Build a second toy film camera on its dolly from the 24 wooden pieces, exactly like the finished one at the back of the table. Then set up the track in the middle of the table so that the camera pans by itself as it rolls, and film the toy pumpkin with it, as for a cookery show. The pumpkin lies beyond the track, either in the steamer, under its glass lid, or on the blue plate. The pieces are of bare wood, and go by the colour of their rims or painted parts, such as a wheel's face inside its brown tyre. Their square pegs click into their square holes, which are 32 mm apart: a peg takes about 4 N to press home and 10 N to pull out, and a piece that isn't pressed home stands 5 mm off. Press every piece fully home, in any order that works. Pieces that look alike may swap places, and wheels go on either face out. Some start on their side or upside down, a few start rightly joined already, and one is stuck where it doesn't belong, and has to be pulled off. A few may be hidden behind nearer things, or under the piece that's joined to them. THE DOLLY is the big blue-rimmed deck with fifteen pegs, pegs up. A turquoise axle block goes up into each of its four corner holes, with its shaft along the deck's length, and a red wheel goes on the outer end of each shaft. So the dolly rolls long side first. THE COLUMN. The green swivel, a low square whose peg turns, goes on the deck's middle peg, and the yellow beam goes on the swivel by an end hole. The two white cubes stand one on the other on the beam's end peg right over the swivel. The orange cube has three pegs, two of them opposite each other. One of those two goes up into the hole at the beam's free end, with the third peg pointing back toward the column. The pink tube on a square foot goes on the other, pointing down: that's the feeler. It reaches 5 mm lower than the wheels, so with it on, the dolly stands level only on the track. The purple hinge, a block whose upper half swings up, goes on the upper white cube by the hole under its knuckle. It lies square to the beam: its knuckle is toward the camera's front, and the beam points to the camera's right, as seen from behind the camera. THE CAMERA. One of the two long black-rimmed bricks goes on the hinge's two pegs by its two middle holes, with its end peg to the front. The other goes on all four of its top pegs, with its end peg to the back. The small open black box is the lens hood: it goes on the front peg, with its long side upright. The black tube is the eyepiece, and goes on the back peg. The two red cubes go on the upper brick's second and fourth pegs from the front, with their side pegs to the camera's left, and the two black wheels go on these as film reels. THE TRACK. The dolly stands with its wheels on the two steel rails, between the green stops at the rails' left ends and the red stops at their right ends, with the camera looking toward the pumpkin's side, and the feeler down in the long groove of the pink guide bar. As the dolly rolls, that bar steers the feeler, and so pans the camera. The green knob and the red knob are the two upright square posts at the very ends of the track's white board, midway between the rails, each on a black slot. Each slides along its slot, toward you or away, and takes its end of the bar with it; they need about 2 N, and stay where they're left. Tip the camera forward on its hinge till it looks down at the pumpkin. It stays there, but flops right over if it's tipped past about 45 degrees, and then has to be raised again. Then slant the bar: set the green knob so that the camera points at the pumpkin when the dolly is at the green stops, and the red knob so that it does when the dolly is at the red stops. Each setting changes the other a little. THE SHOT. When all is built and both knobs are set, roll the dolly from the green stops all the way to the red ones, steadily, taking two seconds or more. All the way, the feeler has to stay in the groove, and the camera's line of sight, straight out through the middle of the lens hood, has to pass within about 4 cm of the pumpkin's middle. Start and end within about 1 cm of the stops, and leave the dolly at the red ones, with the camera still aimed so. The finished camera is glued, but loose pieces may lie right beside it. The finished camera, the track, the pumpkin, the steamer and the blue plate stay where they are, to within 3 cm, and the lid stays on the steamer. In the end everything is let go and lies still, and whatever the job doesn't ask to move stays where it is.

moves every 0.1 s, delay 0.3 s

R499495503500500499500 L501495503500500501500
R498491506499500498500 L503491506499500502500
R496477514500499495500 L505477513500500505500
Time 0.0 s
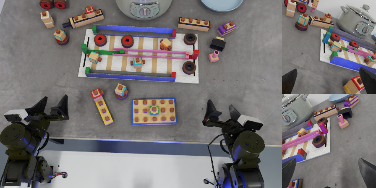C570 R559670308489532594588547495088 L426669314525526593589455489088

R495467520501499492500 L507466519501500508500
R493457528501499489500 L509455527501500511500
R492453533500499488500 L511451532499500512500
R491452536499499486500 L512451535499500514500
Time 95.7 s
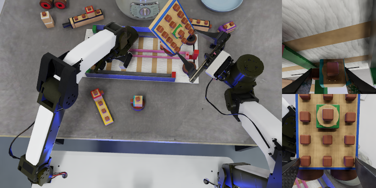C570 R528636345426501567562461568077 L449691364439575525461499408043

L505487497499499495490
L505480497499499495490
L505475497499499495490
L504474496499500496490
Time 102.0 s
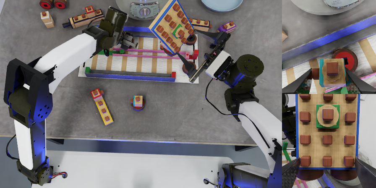C570 R528636345426501567562461568077 L476678379509578562592517465043

L514490507507495488490
L512492506505499491490
L510497504503500493490
L509500503502500494490
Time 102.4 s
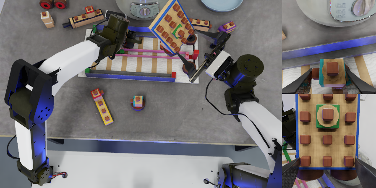C570 R528636345426501567562461568077 L480678381511570571598505480043

L509498503502501494490
L510498503503502495490
L510499503502502495490
L510497503502502496490
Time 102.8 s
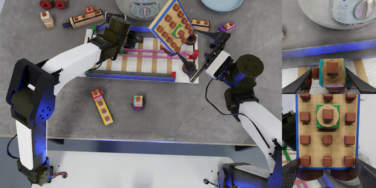C570 R528636345426501567562461568077 L480679382511568573599502483043

L509494502502502496490
L509492502502502495490
L509493502502502495490
L509492502502503495490
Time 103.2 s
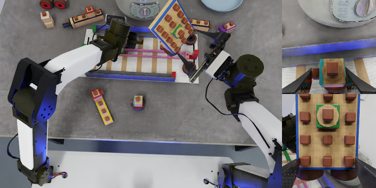C570 R528636345426501567562461568077 L480681382511568573599502483043

L509491503502503496490
L509491503502503496490
L509491503502503496490
L509491503502503496490
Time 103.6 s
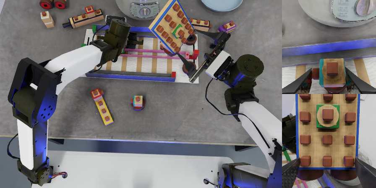C570 R528636345426501567562461568077 L480682382511567573599501484043

L509491503502503496490
L509490503502503496490
L508492502501502496490
L505494502
L504494501
L503495501
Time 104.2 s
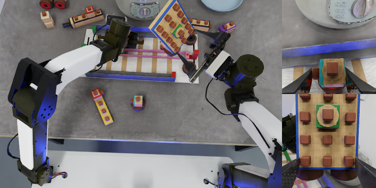C570 R528636345426501567562461568077 L481681382513567573598500482043

L503496501
L503496501
L503496500
L502496500
L501497500
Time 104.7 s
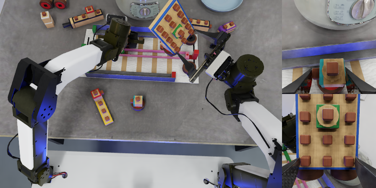C570 R528636345426501567562461568077 L482680382514567573598499482043

L501497500
L501497500
L501497501
L501497500
L501497500
L500498494
L499498488
L499499485501500499490
L499499487
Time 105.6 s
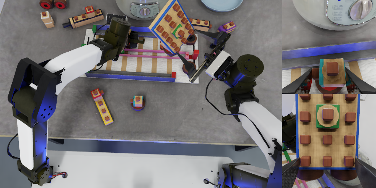C570 R528636345426501567562461568077 L482680382515567573598498481043

L499498490502499500490
L498498492
L499498495
L499498495
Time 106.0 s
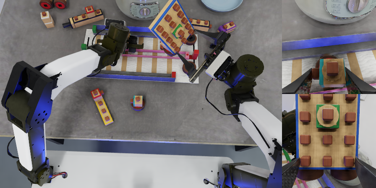C570 R528636345426501567562461568077 L481680377516566573598498481043

L499498494502500500490
L499499492
L499498492
L499498496
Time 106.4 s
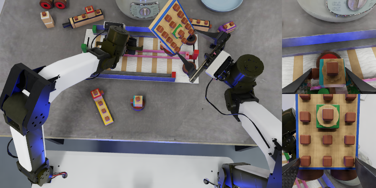C570 R528636345426501567562461568077 L481680375515566574598498481043

L500498499
hold
hold
L500499502
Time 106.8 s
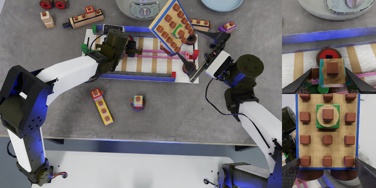C570 R528636345426501567562461568077 L481680372516565574598498481043

L500499505
L502498511501501500490
L502500515501503500490
L501502510
L501502509
L503500510500502500490
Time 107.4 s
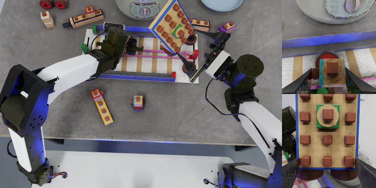C570 R528636345426501567562461568077 L481679375516564575598498481043

L503502509500503501490
L501503507
L501504507
L501505507
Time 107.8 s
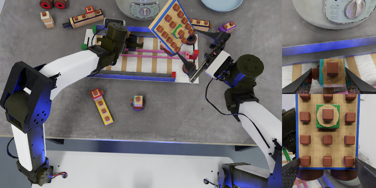C570 R528636345426501567562461568077 L482679379518563575598497479043

L501506505499502501490
L501506503
L501505502
L501504501
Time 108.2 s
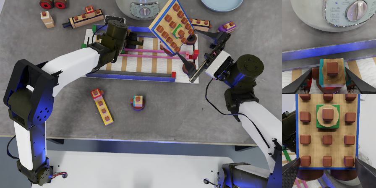C570 R528636345426501567562461568077 L482679381519563575597498478043

L500503500
hold
L501502501
hold
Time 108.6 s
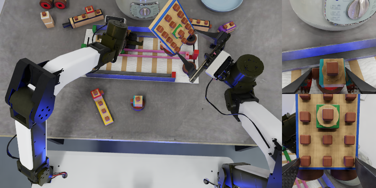C570 R528636345426501567562461568077 L482681382519564575597498477043

hold
hold
hold
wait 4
L500501500
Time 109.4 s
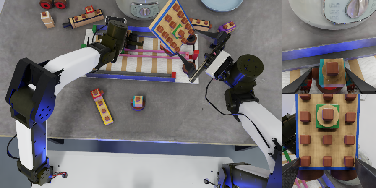C570 R528636345426501567562461568077 L482681382519564574597499476043

L500503500501501500490
L500503500
L499503499
L499503499
L499503498
L499503498
L499503499
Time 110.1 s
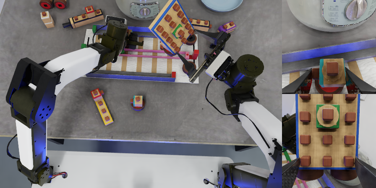C570 R528636345426501567562461568077 L483681382520563575597499475043

L499503499
L499503498
L499502498
L499502498
L499502498
L499502499
L499502499
L499502499
L499502499
L499502499
L500502499
L500502499
L499501499
L499502499
L499502499
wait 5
L500500499
L500501499499500501490
L500502499
L499503499
L499503499
L499504499499500501490
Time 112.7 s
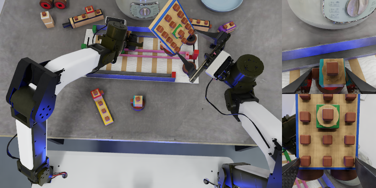C570 R528636345426501567562461568077 L482682382520564574597499475043

L499504499
L499504499
L499503499
L499503499
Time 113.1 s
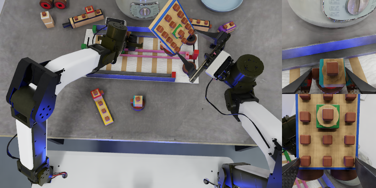C570 R528636345426501567562461568077 L482683382520564574597499475043

L500504498
L501504498
L500503500
L500503501
L499503501
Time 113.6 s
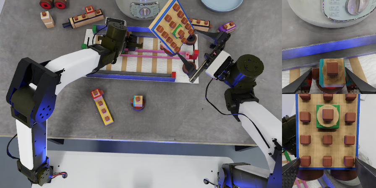C570 R528636345426501567562461568077 L482683382520564574597499475043

L497504501
L496504499
L496503498
L497503496
